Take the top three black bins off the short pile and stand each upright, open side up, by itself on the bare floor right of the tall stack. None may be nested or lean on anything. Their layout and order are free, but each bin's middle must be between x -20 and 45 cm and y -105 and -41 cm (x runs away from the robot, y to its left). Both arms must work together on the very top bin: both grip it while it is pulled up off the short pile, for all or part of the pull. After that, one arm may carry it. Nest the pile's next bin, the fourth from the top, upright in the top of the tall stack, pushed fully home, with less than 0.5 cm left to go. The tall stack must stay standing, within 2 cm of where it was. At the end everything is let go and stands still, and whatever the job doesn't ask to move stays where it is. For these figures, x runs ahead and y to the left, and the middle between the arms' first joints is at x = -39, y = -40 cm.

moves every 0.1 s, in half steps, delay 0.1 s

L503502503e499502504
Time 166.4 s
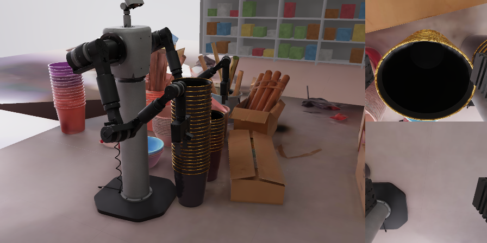C520 R499659580501600498465498406080e433640595 L572661788501600503469503405080e501639782

R499500496 L511510513503500497500e498506513
R499500496 L525516527505500490500e495514527
L534522543508502487500e494520543
L544526557511502483500e492524556
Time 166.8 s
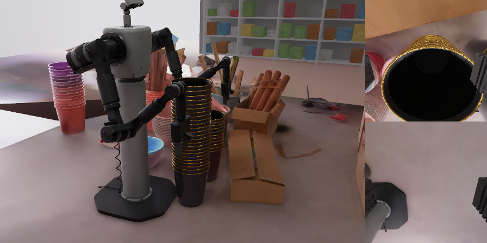C520 R499659580501600498465498406080e433640595 L576662792507600504469506405080e501640786

L553528566512504479500e491526569
L561528576515506476500e487528583
L566526585516508473500e485528595
L567522586517510471500e482524604
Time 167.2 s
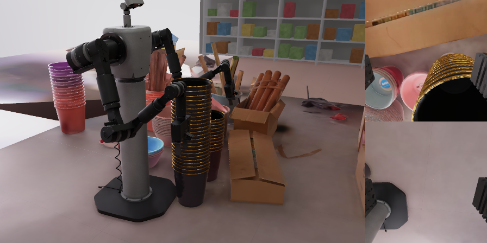C520 R499659580501600498465498406080e433640595 L592667807529595512468522408080e499646804

L567514586517514471500e478520612
L565510585519518470500e477512621
L564504579519520470500e474506624
L557502569517524471500e473496626
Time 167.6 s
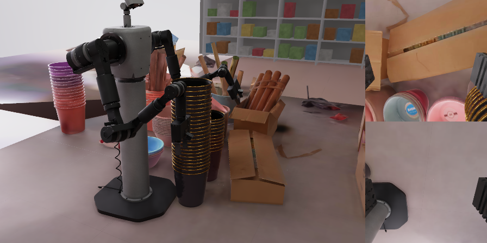C520 R499659580501600498465498406080e433640595 L609667823553583517464541416080e495648827

L550496556518526472500e472488629
L541496545517530475500e473476626
L534494530515534476500e473468626
L522494515512534479500e476458621
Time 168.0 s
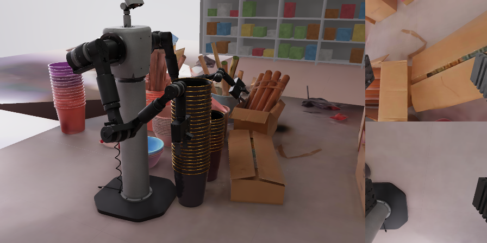C520 R499659580501600498465498406080e433640595 L619664830572569511459555427080e491645850

L510500505511536483500e478450612
L504500492509538484500e482444604
L490506484507538489500e486438598
L479512478506536492500e489436589
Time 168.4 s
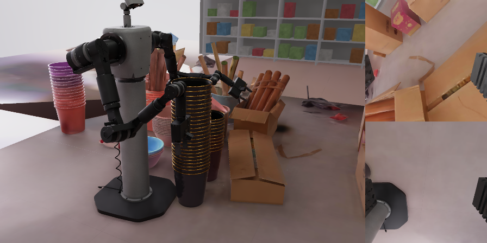C520 R499659580501600498465498406080e433640595 L622662826582556489448566445080e487633875

L472514474504536494500e494434579
L465516474503534497500e497434569
L463516473502532499500e500436559
L460520476501528502500e503442550
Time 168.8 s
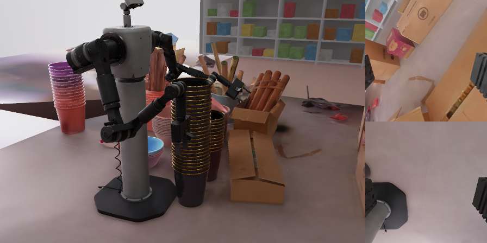C520 R499659580501600498465498406080e433640595 L616663819579552468439568460080e486620889

L463514479500524500500e504446541
L464514481501520502500e505454532
L467516486499516504500e504464524
L476512492499512503500e504474516
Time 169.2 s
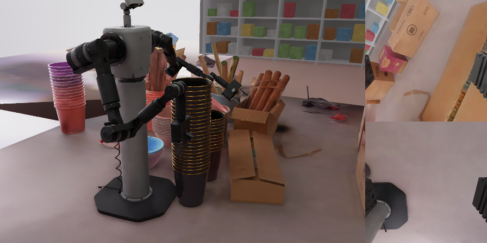C520 R499659580501600498465498406080e433640595 L609664813573552455433567469080e487611896

L484510497501506502500e501484510
L492510503e499494504
L497508503
L498506501
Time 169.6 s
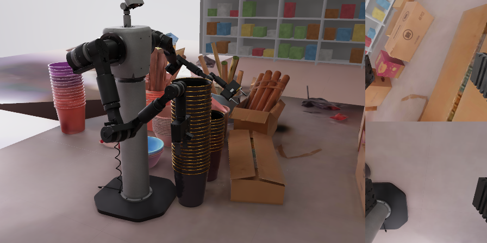C520 R499659580501600498465498406080e433640595 L607665813571552453432567471080e487608898

L498506501
L499506503
L499504503
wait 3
L499500504501502497500e499496503
L505496520506504494500e500484511
L509490542514508491500e500466519
L512484557521514486500e504446528
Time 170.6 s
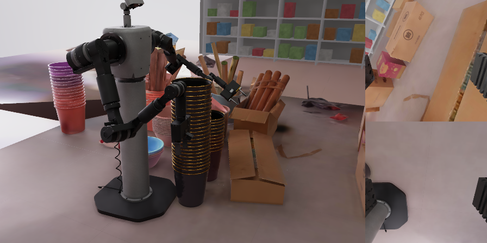C520 R499659580501600498465498406080e433640595 L608665815572552453433570475080e487605900

L510478562526522482500e507430531
L506476564532530482500e516414533
L502476552536536483500e525402527
L493480539541546485500e536396517
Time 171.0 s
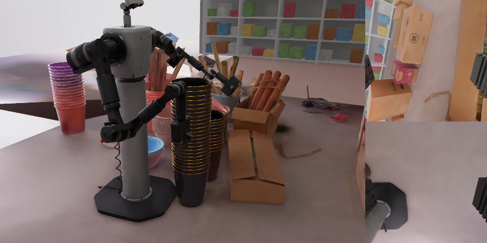C520 R499659580501600498465498406080e433640595 L609658828568552449443582507080e491588905

L480486520543556491500e551388505
L468500505546564498500e564390490
L455516493548570504500e578394474
L444528486548572510500e588406456
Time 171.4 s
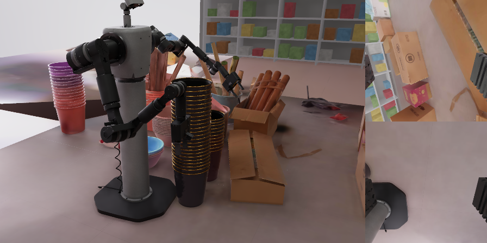C520 R499659580501600498465498406080e433640595 L604656829548565441458576550080e501569905

L422550477550576520500e599422439
L424544483549576525500e602438423
L422546483549574529500e603458408
L418554489548568532500e600482400
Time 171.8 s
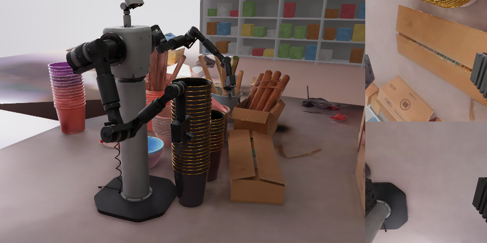C520 R499659580501600498465498406080e433640595 L587665826505588453489547588080e519554893

L420550490546566533500e593500392
L427542492544560533500e584516391
L437536491541554530500e572530391
L444530486535548528500e559538398
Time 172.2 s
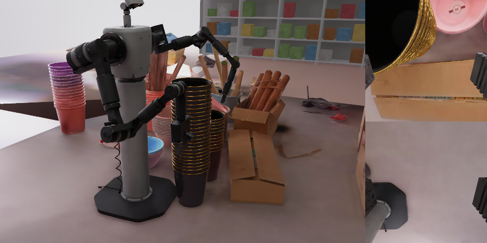C520 R499659580501600498465498406080e433640595 L569675825465594497530514594080e539555869

L452524483530540525500e547542407
L460520483526534520500e535542420
L469516484521526516500e524538436
L478512485515518512500e517530452
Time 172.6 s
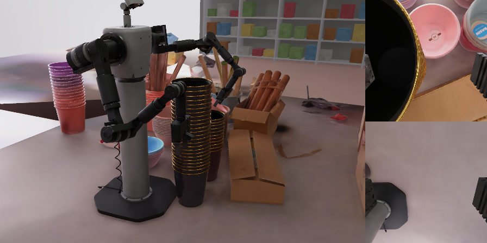C520 R499659580501600498465498406080e433640595 L560678823454585526552502586080e547562854

L488508490508510506500e509516471
L494504494e503506490
L497500499
hold
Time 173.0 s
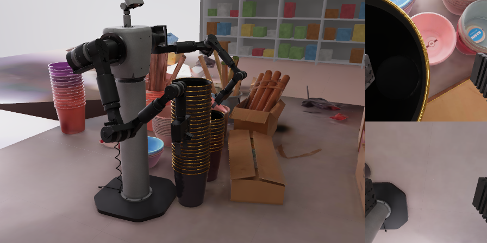C520 R499659580501600498465498406080e433640595 L558679822453583531555500583080e548565849

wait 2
R502502499e500500500
R504508501503500501500e503498501
R511514502505500502500e505498502
R518522504508500504500e510496503
R524530506510498503500e512494504
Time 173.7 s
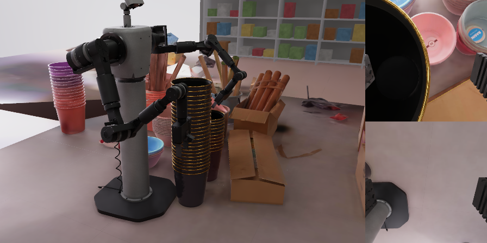C520 R501661580500600500465500406080e434640596 L558679822453583531555500583080e548565849

R529536509512498504500e515494507
R530544513515500507500e520492508
R533550516517500507500e522490507
R533556520517500507500e522490509
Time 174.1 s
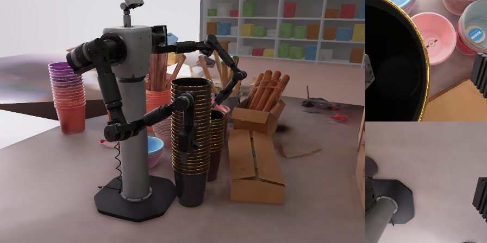C520 R507669582496599509465508407080e437639597 L558679822453583531555500583080e548565849

R531560527518500508500e524488508
R532566535520500510500e527486510
R530570542522500509500e529484511
R524572549523500511500e530484513
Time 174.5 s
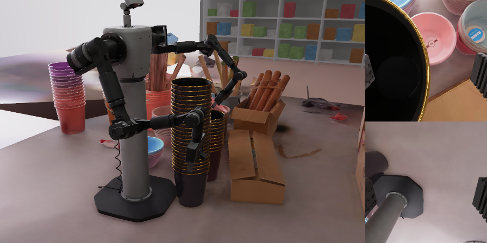C520 R513683588491597523464519409080e442636599 L558679822453583531555500583080e548565849

R518574555523500511500e530482513
R515576565523502511500e530482513
R506576570522502513500e530480513
R498574577522502513500e533478514
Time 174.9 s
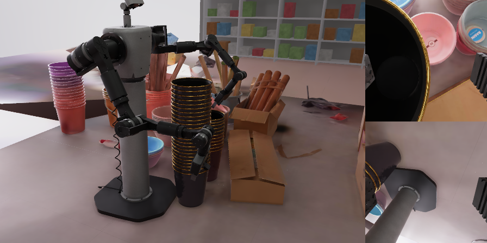C520 R517702602482589541461532414080e448632602 L558679822453583531555500583080e548565849

R492570584522504515500e531478514
R483566589522504515500e533476514
R475560592521504516500e531478514
R465556593519504517500e529478515
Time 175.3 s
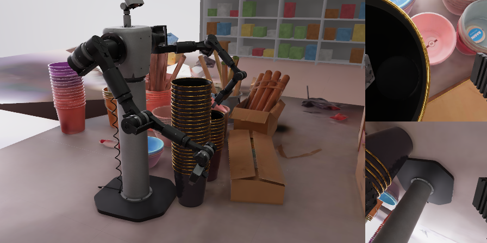C520 R513717620475580555454540421080e454628604 L558679822453583531555500583080e548565849

R456550597519504517500e526478514
R451542594514504516500e524480515
R445536594513504519500e524478515
R436530582511502519500e528476518
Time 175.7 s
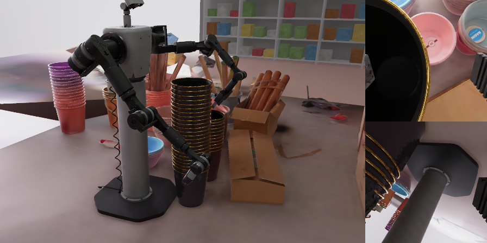C520 R503727640468569565446543428080e460623607 L558679822453583531555500583080e548565849

R435520585512502517500e526478518
R435514585511502517500e524478515
R433508573508502516500e519480512
R442500576509506514500e517482511
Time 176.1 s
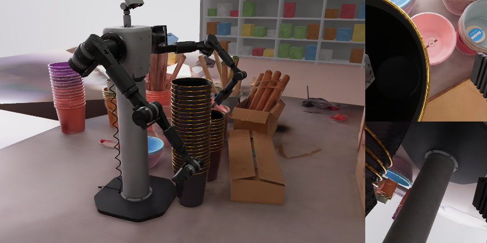C520 R491731655462561570440541431080e464619610 L558679822453583531555500583080e548565849

R437500556504500516500e514486510
R442496553505500513500e510490509
R449496546504502511500e510490509
R452496538502500512500e507490508
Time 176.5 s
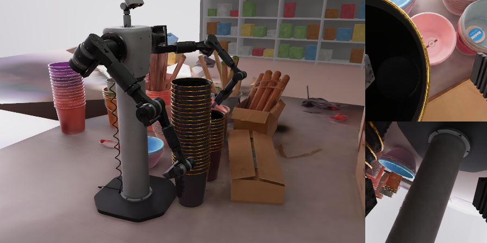C520 R477731669457553573435537434080e467615612 L558679822453583531555500583080e548565849

R463494528503500508500e506492506
R475496520501500504500e506492504
R484496510e503496503
R495498504e500500500
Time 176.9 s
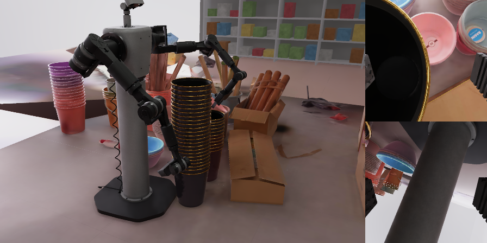C520 R471730673455551573433535434080e469614613 L558679822453583531555500583080e548565849

hold
hold
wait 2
R499502503e498502501
R496506508498500501500e501498504
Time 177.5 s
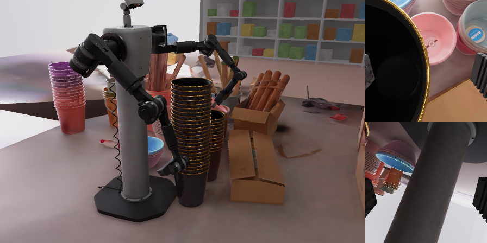C520 R471730673454551573434535434080e469613613 L558679822453583531555500583080e548565849

R492510513493500498500e506492506
R488514521490498495500e513482508
R487514528488498496500e516480509
R484514533487498494500e517476513
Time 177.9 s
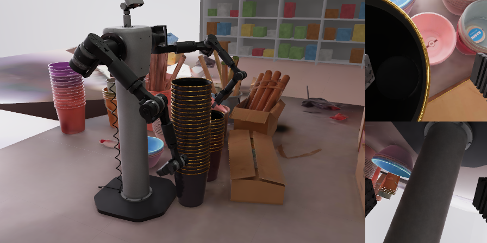C520 R469733676455557569435532431080e471611614 L558679822453583531555500583080e548565849

R478510540487496492500e521472516
R477506542486494490500e522468515
R476500547485492488500e523464517
R472494546485492486500e524462519
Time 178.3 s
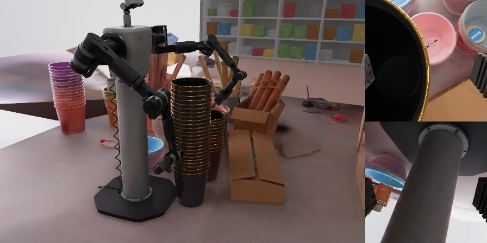C520 R464737683457568560439528426080e475605617 L558679822453583531555500583080e548565849

R473486550486492484500e524458519
R473478550488490483500e522460520
R475470549489490483500e520460520
R479466548491490480500e518460519
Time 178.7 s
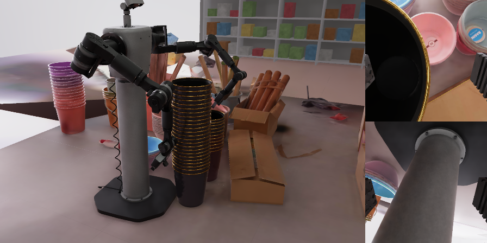C520 R458734693465580548449526418080e479596621 L558679822453583531555500583080e548565849

R479458548493490479500e518462519
R482456545495490480500e515464518
R486456539496490482500e513466519
R486454537496492484500e511470517
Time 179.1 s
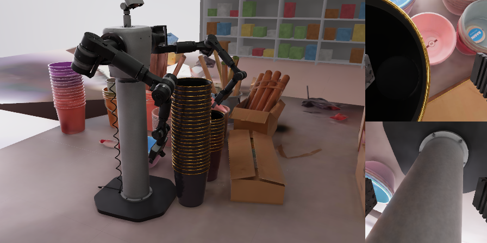C520 R454726702474587541459529413080e483589625 L558679822453583531555500583080e548565849

R489456534498494484500e508474512
R489464527500496487500e505480509
R494474519501496491500e505484509
R497484510e504490505
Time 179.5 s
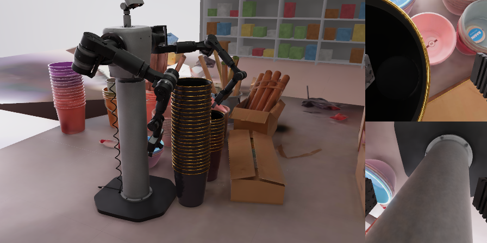C520 R453719707481590540465532412080e484585627 L558679822453583531555500583080e548565849

R499492504e501496502
hold
hold
hold
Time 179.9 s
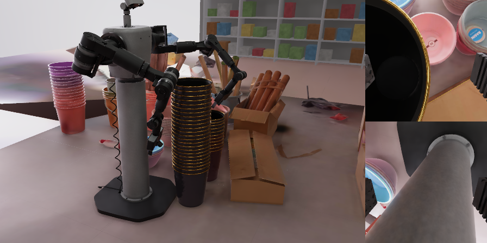C520 R453717708482590540466532412080e484584628 L558679822453583531555500583080e548565849

hold
R501498508501496497500e499502504
R503494531507488491500e498508507
R505484562515480484500e494518508
R509476590522472477500e493528511
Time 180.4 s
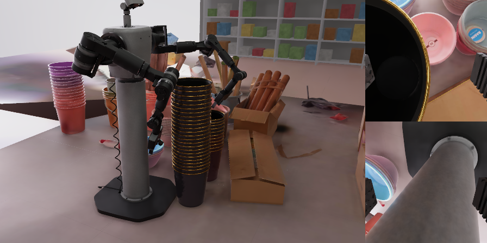C520 R453716712483589542474537411080e484585629 L558679822453583531555500583080e548565849

R512464617528466471500e491536516
R516450634532464465500e488540519
R524436649536462457500e484546521
R531422657539462448500e481552524
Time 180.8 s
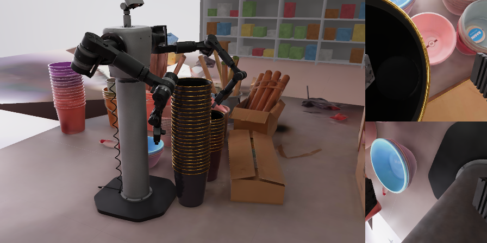C520 R459705742493580560516560422080e481593632 L558679822453583531555500583080e548565849

R538410654539464442500e477552525
R548396651537470438500e474556528
R556388637534476435500e472554527
R563384622530482434500e470554528
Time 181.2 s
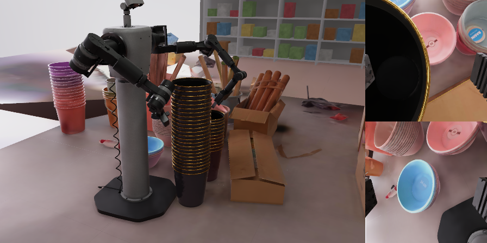C520 R468686770508562578559560446080e477603637 L558679822453583531555500583080e548565849

R569384603525490434500e468552529
R575386584521496435500e467550527
R574394563516500439500e466546525
R571408545512506445500e468540524
